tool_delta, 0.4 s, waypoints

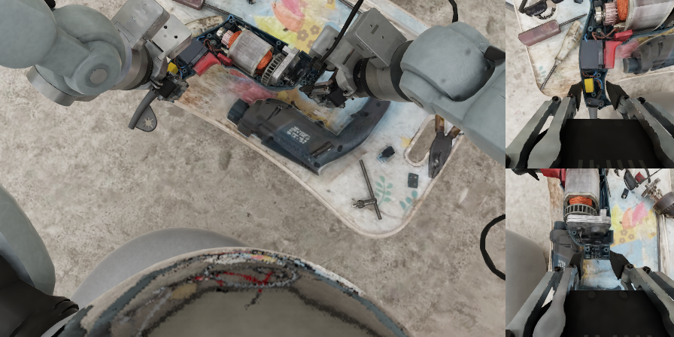R 92 881 321, -42 86 28, 57 1 82, 42. L -123 883 325, 22 95 24, 71 1 -71, 42. Camera 960, 0 98 20, 100 0 0

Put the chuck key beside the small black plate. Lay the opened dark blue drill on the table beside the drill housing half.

R463598483497499501458 L594525542499502501458
